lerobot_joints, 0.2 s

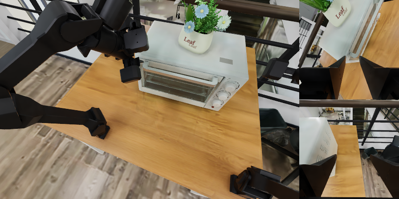R joints 1 71 73 -44 1 0, 356 -307 285, 75 -1 -67, 0 -100 1, 86. L joints -36 58 79 -67 -9 36, 219 183 323, 64 -28 -71, -75 -45 -49, 34. Camera -114 19 636, 49 19 -85, 36 -93 0
{"right_j1.pos": 0.6, "right_j2.pos": 70.9, "right_j3.pos": 73.2, "right_j4.pos": -43.9, "right_j5.pos": 0.7, "right_j6.pos": 0.0, "right_grip.pos": 100, "left_j1.pos": -36.3, "left_j2.pos": 58.0, "left_j3.pos": 79.2, "left_j4.pos": -67.4, "left_j5.pos": -9.0, "left_j6.pos": 35.8, "left_grip.pos": 40}

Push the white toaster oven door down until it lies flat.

{"right_j1.pos": 0.6, "right_j2.pos": 70.9, "right_j3.pos": 73.2, "right_j4.pos": -43.9, "right_j5.pos": 0.7, "right_j6.pos": 0.0, "right_grip.pos": 100, "left_j1.pos": -44.1, "left_j2.pos": 61.8, "left_j3.pos": 80.3, "left_j4.pos": -68.5, "left_j5.pos": -11.5, "left_j6.pos": 41.7, "left_grip.pos": 40}
